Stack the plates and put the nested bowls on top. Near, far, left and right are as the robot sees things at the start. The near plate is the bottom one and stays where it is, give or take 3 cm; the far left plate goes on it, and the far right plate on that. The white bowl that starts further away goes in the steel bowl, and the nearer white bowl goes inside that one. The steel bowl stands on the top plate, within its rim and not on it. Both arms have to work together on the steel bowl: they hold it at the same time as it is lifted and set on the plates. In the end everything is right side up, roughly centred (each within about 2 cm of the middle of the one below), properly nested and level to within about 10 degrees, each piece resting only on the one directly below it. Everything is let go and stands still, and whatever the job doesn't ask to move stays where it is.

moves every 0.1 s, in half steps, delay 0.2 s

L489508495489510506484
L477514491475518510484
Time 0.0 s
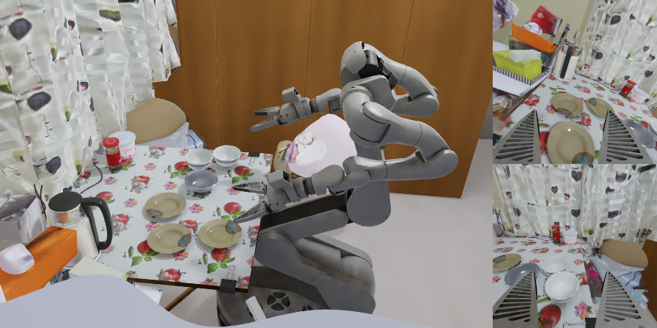C534 R507762712408535515515500599119e665721668 L489766581408538510498469595118e652722575

L470516490469522512475e474524405
L469514492471524512484e471518397
L469514496471524512476
L469512496472524514485
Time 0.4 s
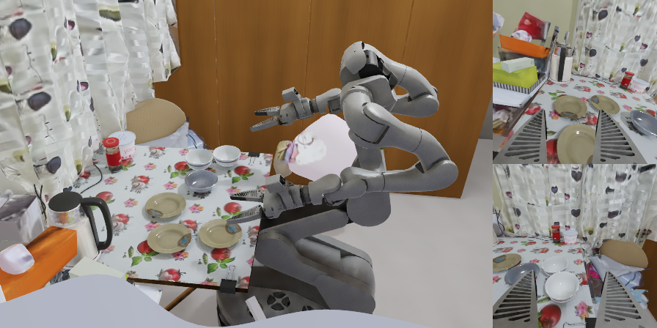C534 R507762712408535515515500599119e665721668 L485769578407535515511486598088e649725566

L471516492470524514480
L471518492469524512487
L471516492471524512482
L471516492471524512489
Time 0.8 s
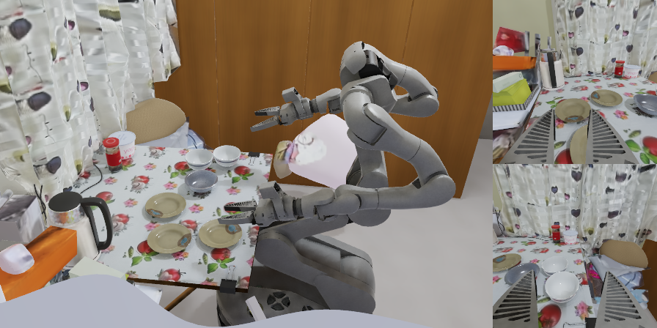C534 R507762712408535515515500599119e665721668 L480773576408531524527507596057e643729552

L471518492469524512486
L471516492469524512492
L470516490470524514490
L470518490470524514494
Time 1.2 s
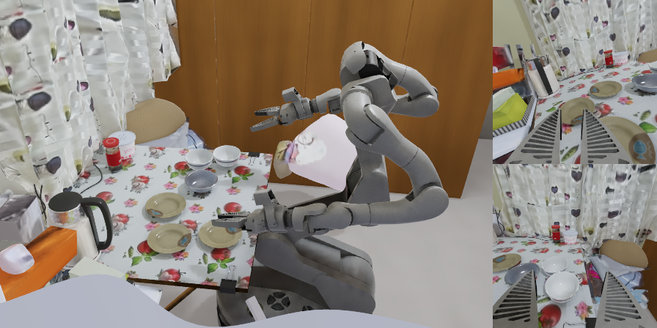C534 R507762712408535515515500599119e665721668 L474778574411530534543532585033e634731541

L473520492469522512493
L473518492469522512500
L473518492471524512500
L472518490471524512500
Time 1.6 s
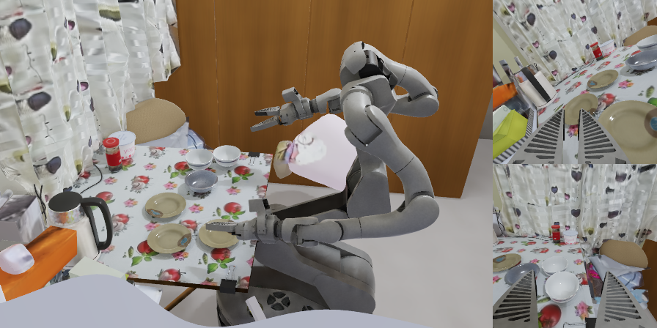C534 R507762712408535515515500599119e665721668 L469782572413530540550550570024e625733533

L472518490469524512500
L475518491469524512500
L475518491470524514500
L474520489470524514500
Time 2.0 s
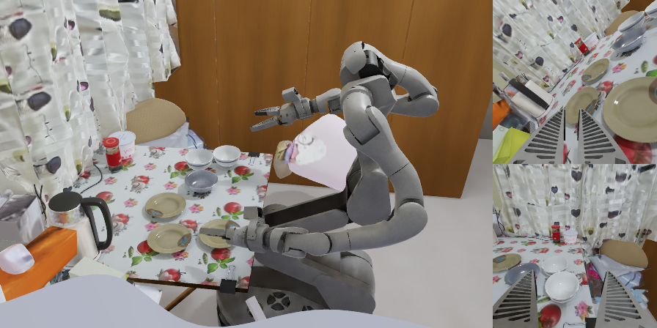C534 R507762712408535515515500599119e665721668 L464787570419533549556569546023e613733525

L473520492469524512500
L473518492469524512500
L473518492471524512500
L473520494471522512500
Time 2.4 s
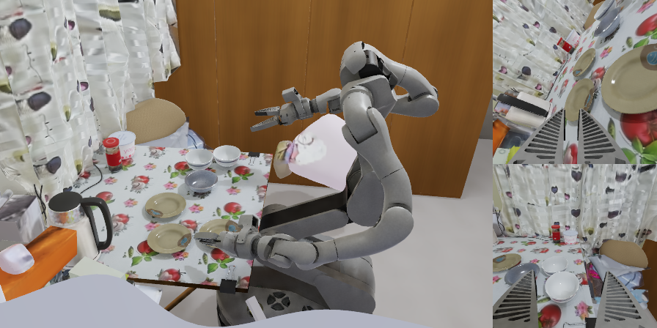C534 R507762712408535515515500599119e665721668 L459791568424537554555580524023e603732520

L474520500470522514500
L476518503470524514500
L479516507473522512500
L481514509479518509500
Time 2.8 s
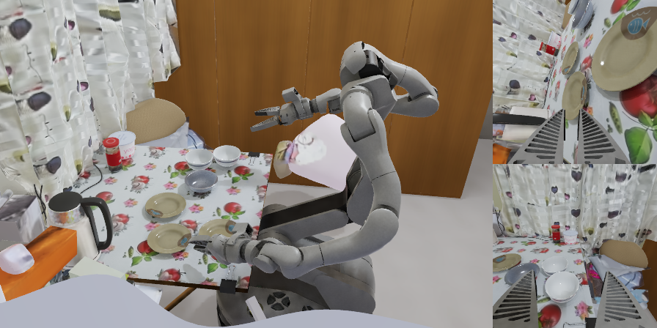C534 R507762712408535515515500599119e665721668 L455797568429542557550587498023e592730517

L485512508483514506500
L490504503489508506500
L495502505491508505500
L497508506490508503500
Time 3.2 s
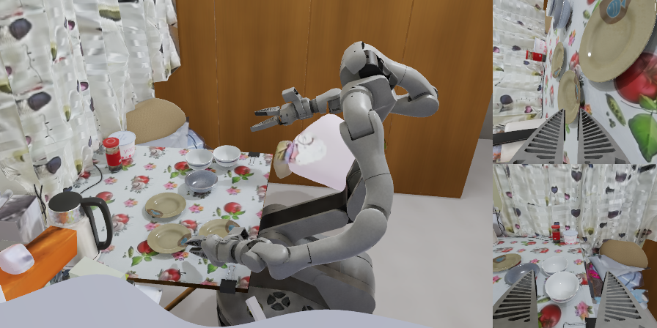C534 R507762712408535515515500599119e665721668 L452800569433546558544588480023e584728515

L495508507490508503500
L495508507490508503500
L495508505490508503500
L495506505491508505500
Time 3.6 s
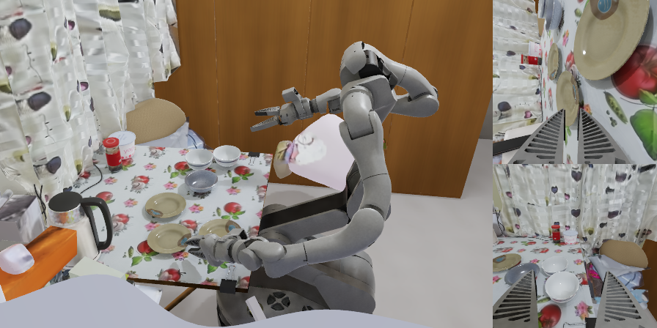C534 R507762712408535515515500599119e665721668 L451802570435549559540587471023e582728515

L496502503494506503500
hold
hold
hold
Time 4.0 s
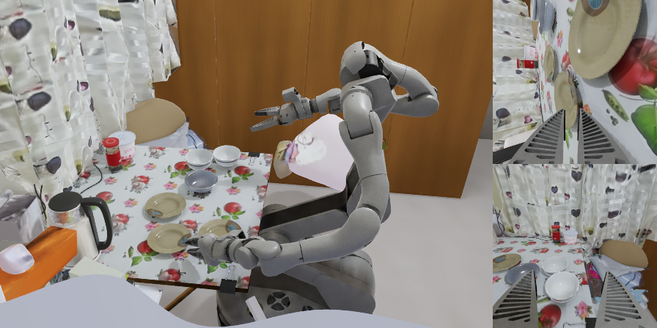C534 R507762712408535515515500599119e665721668 L450802571436550559537587466023e580727515

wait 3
L493512509
L486524516
L476522517
L472518516
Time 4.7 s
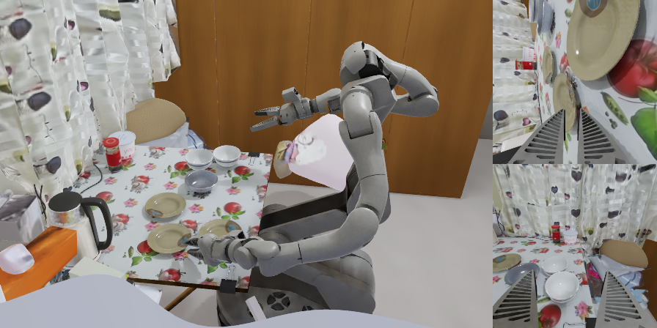C534 R507762712408535515515500599119e665721668 L450805573438551560537586466023e578728515

L472510514
L473502510
L482498503500498502477
L492500497498498502477
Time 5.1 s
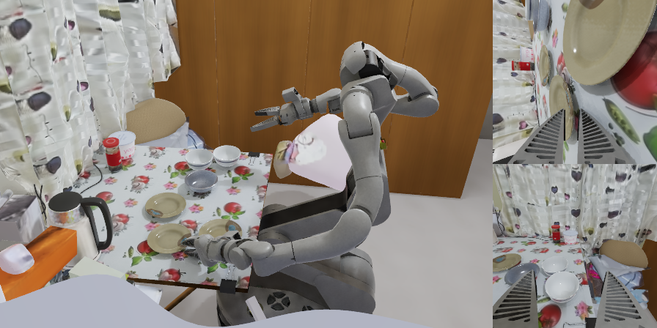C534 R507762712408535515515500599119e665721668 L446808577438550560537586466023e574731517

L495502497498498500494
L497502496
L497502496
hold
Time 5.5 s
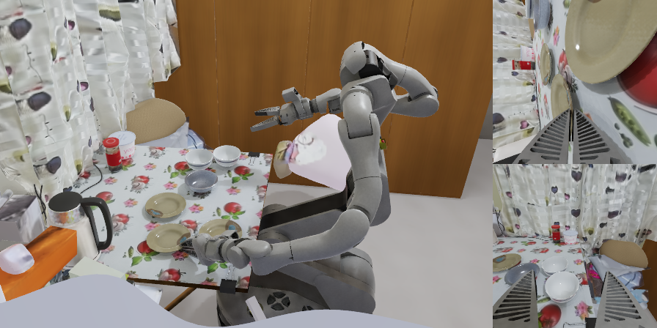C534 R507762712408535515515500599119e665721668 L445808577437550559536587466004e573731518

L499476496507498507497
L501450496512498512497
L506442501514500514497
L511442507514502514498
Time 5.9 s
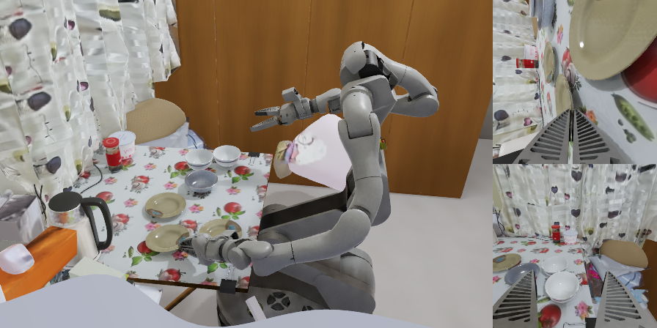C534 R507762712408535515515500599119e665721668 L444803575434545560533589470002e575731517

L509466505509502509498
L509492505
L505498505
L505500503
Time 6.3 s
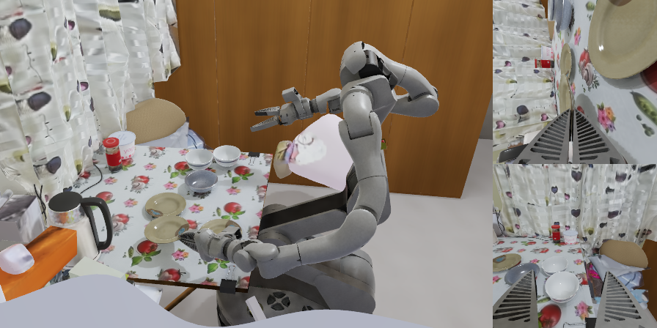C534 R507762712408535515515500599119e665721668 L445796576431537563527593475002e578730517

L505498503
L503498504
hold
hold
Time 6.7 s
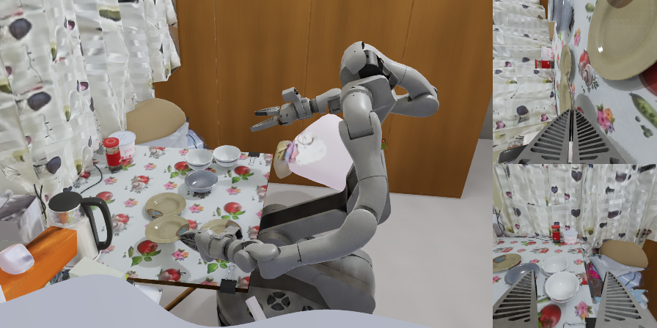C534 R507762712408535515515500599119e665721668 L445796576431537563527593475002e579730517

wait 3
L527500504
L554502509
L572510512
L577512513
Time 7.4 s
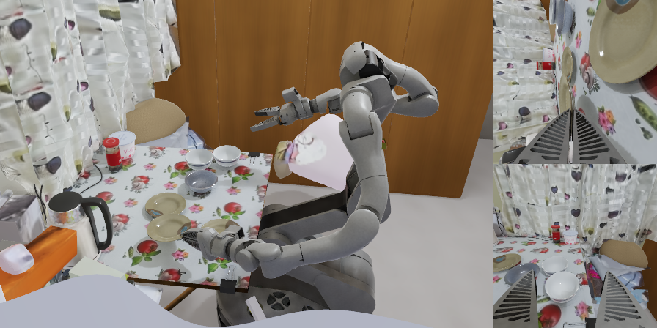C534 R507762712408535515515500599119e665721668 L450794577432536563526593475002e583730516

L577512513
L576512511
L576510510
L576508511
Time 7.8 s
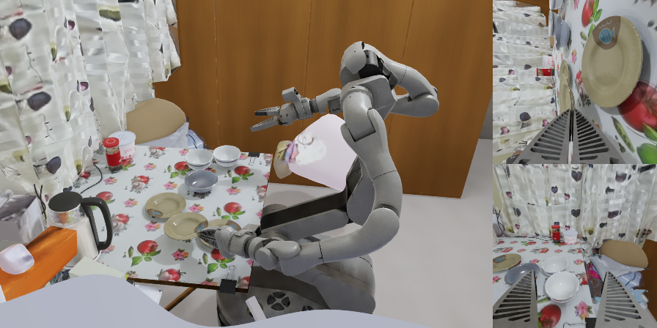C534 R507762712408535515515500599119e665721668 L463795579432536564526593475002e595728516

L576508511
L576508510
L568508509
L541506504
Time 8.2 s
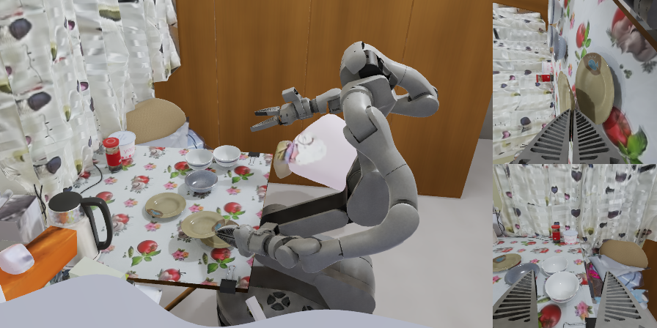C534 R507762712408535515515500599119e665721668 L479796582432536564526593475002e608725518

L531510502
L529514502
L529514502
L518510501
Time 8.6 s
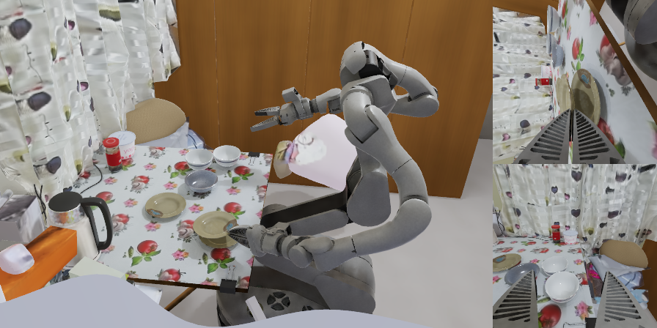C534 R507762712408535515515500599119e665721668 L487797583432536564527593475002e615723519

L508514501
L502516500
L497518496
L495514495
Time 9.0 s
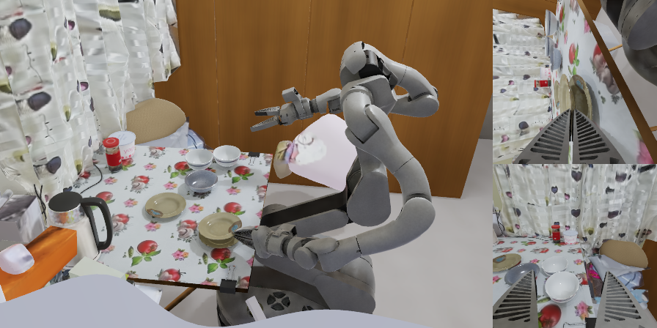C534 R507762712408535515515500599119e665721668 L490800584432536564527593475002e617723520

L495514495
L497514496
L497512496
L495510497
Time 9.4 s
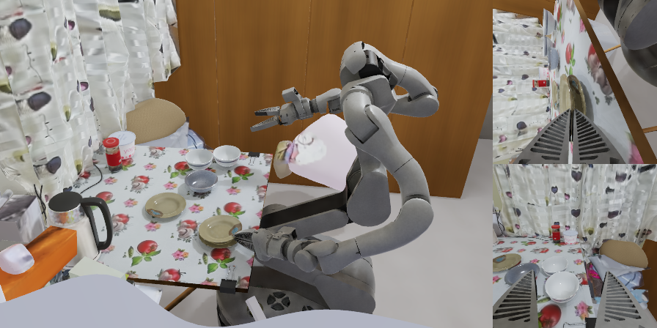C534 R507762712408535515515500599119e665721668 L490803584432536564527593476002e616724520

L495506497
L495504497
L497502496
L497502496
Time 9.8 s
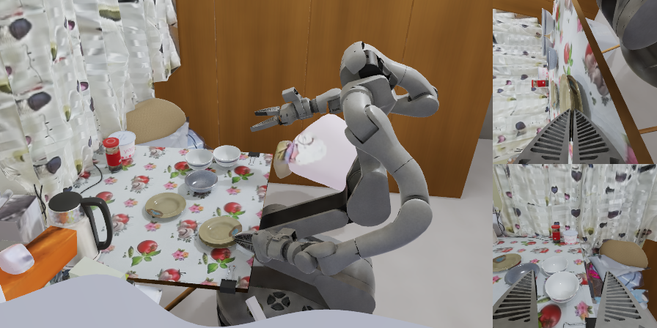C534 R507762712408535515515500599119e665721668 L490804584432536564527593476002e616725521

L497502496
L497502496
hold
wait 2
L500502498500502498514
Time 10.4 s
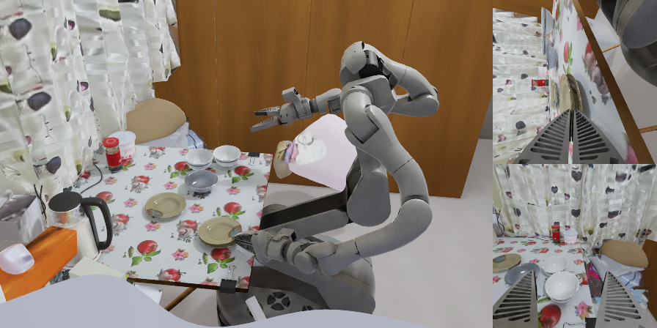C534 R507762712408535515515500599119e665721668 L490804584432536563527593475002e616725520

L500502498500502498509
L500500500488502488507
L502500500476500475500
L520496485481502480505
L539496472488502488505
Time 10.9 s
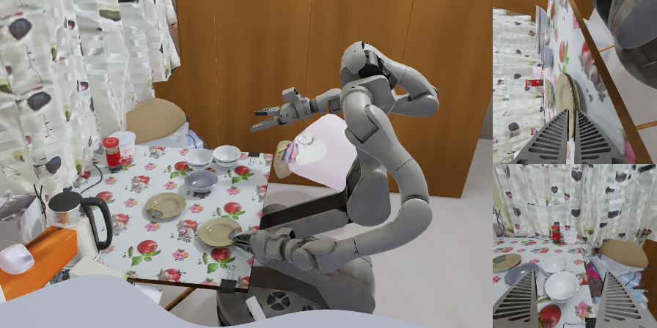C534 R507762712408535515515500599119e665721668 L490805583436548559536588467010e616722519

L541492472493502493510
L538478483499502496509
L514456502502502498505
L495440521502504500500
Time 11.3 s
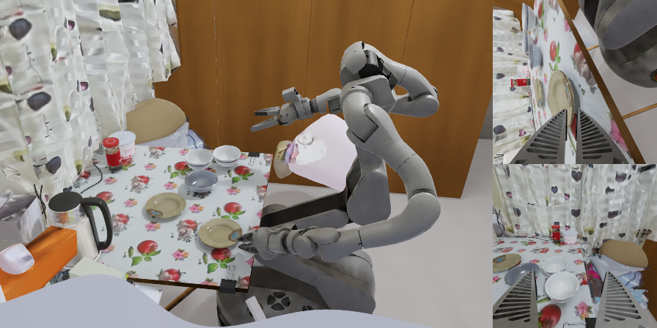C534 R507762712408535515515500599119e665721668 L495803577438555556539584462018e619716517

L469454535
L451474539502504500500
L456482530
L451490527
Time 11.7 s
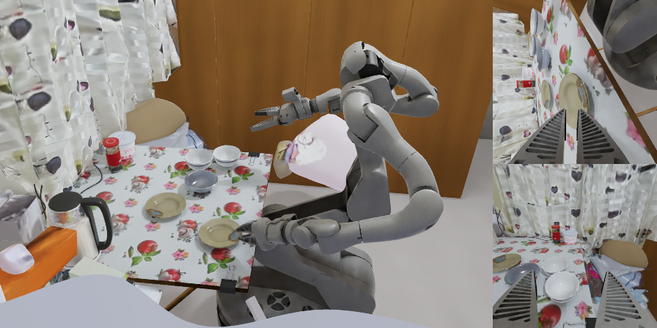C534 R507762712408535515515500599119e665721668 L491794582440554559540584463020e617714515

L442500532500502502500
L430498536
L452496519
L452494519500502502500
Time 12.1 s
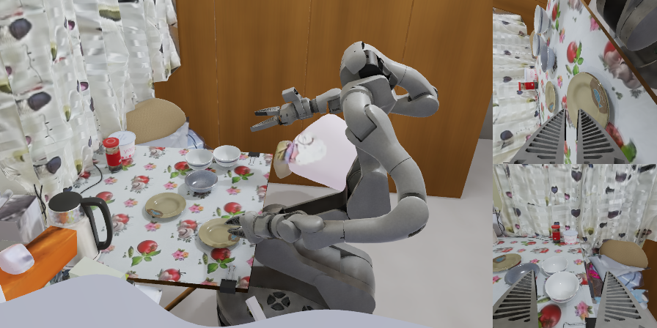C534 R507762712408535515515500599119e665721668 L483794588440554560539584463020e608717514

L446500530
L432496534500502502500
L452492519
L450492517
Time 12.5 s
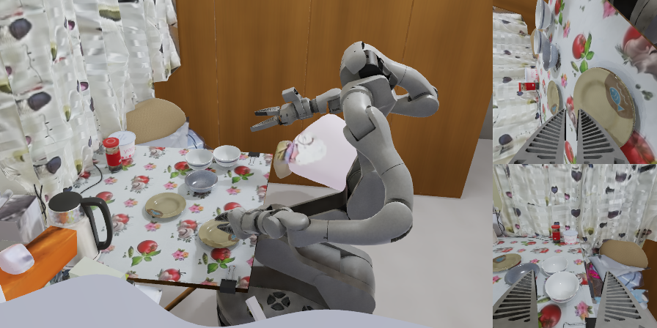C534 R507762712408535515515500599119e665721668 L472795596441553561538585463020e597722513

L442500530500502502500
L428494534
L448490515
L450488515
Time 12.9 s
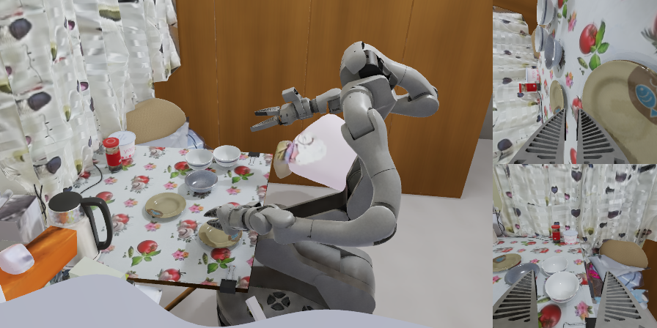C534 R507762712408535515515500599119e665721668 L464796601442552562537585463020e587725514

L443500528500502500500
L428494534
L446486516
L454492515503500504500
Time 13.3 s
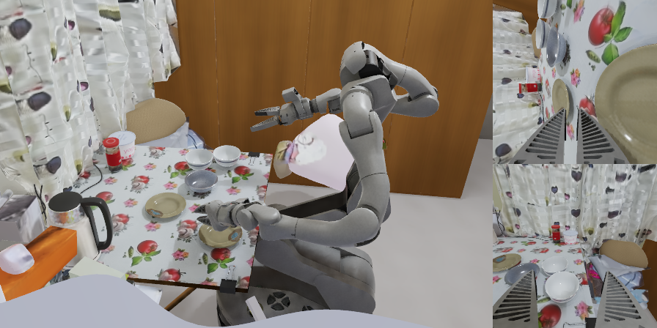C534 R507762712408535515515500599119e665721668 L455797607443552563536585462020e577728516

L461512522
L461510522
L464502517
L479500507
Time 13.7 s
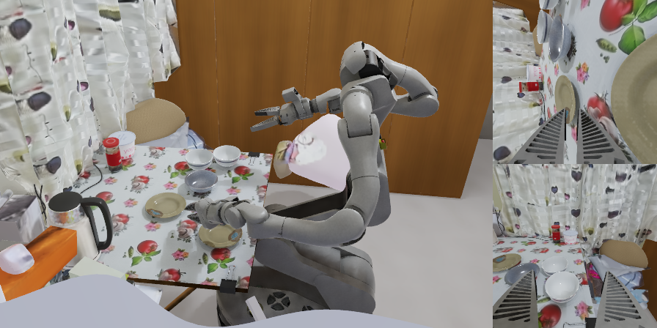C534 R507762712408535515515500599119e665721668 L445798612442551564535586463020e568732519

L487506506498502502500
L493516507
L493512507
L493510505
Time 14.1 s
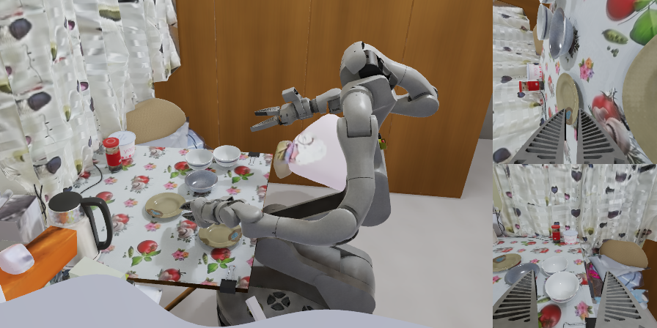C534 R507762712408535515515500599119e665721668 L442800614442551564534586463020e564734521

L493510507
L495508507
L495508505
L495510505
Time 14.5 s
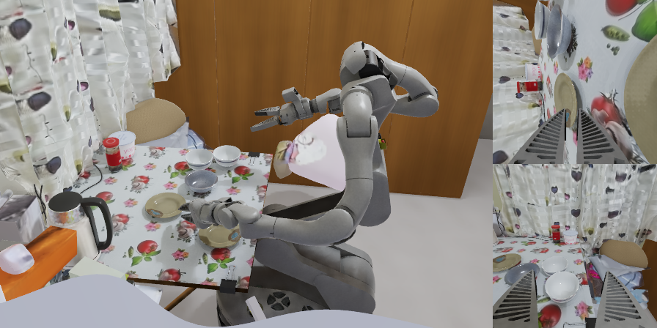C534 R507762712408535515515500599119e665721668 L441802616442551564534586463020e563735523

L496506503
hold
hold
hold
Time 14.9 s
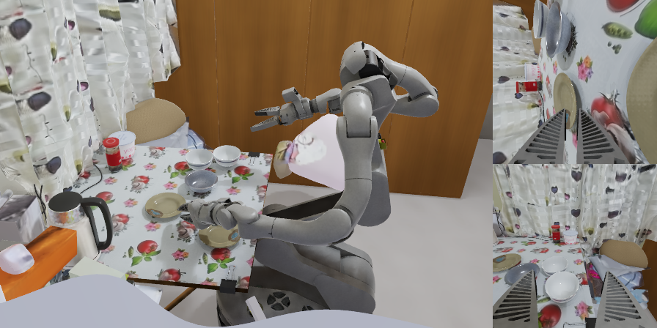C534 R507762712408535515515500599119e665721668 L440803616442551564534586463020e562736523

hold
L493512507500502500500
L484524514
L478522519
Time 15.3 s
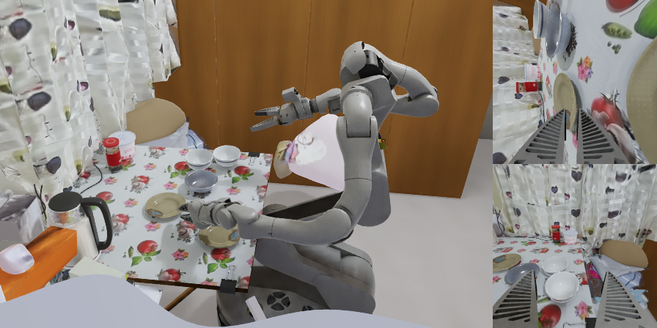C534 R507762712408535515515500599119e665721668 L440804617442551564534586462020e561736524

L475516520
L478510519
L480502519
L488498512502500502480
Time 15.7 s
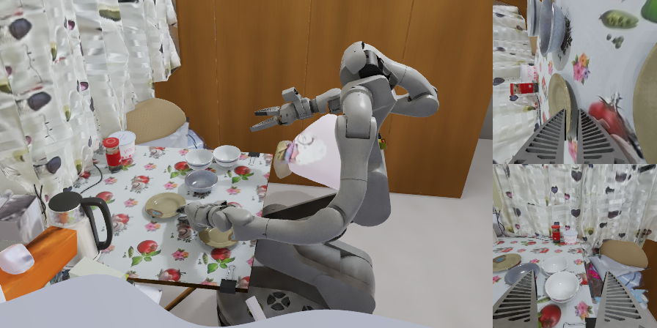C534 R507762712408535515515500599119e665721668 L437809620443551564534586462020e557738527

L494498503502500502480
L500500500500500500495
hold
hold
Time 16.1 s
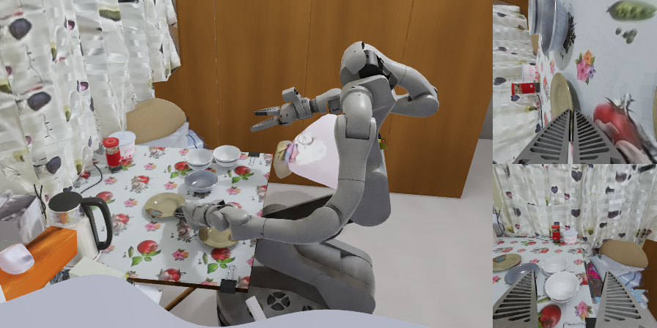C534 R507762712408535515515500599119e665721668 L434808622442550565533587463004e555739529

hold
L502472498507500505496
L501444496514500510496
L506434497516500512497
L510434501516500512498
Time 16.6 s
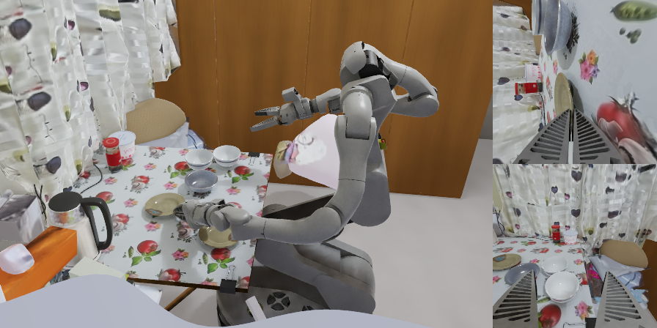C534 R507762712408535515515500599119e665721668 L434803621440545566530589466002e557739528

L508460501509502507498
L506490501
L502496502
L500496500
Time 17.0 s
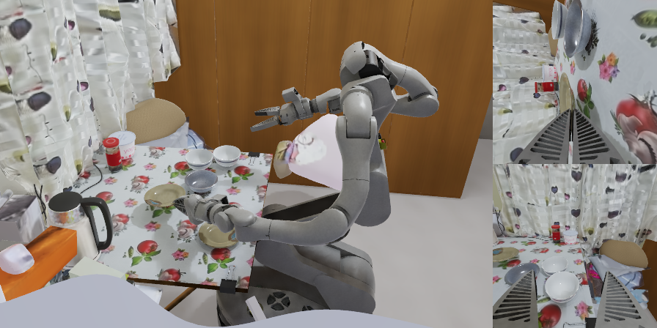C534 R507762712408535515515500599119e665721668 L435795621438538569525593472002e560738526

L500496500
L500494500
hold
hold
hold
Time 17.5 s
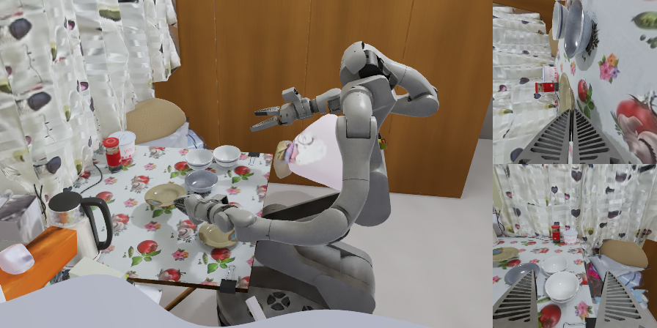C534 R507762712408535515515500599119e665721668 L435795621439537569525593472002e560737525

L522500483
L544500468
L561508461
L569512460
L567512460
